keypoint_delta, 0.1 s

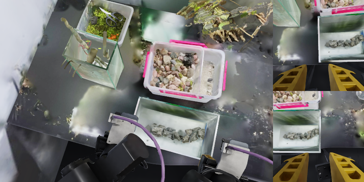R 166 627 -11, 13 83 54, 97 2 -26, 34. L -71 639 50, 13 85 50, 96 1 -28, 33. Camera 863, -6 96 27, 100 6 0

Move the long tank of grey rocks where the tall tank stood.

R500500500496500501505500499 L500495500507497503498498506
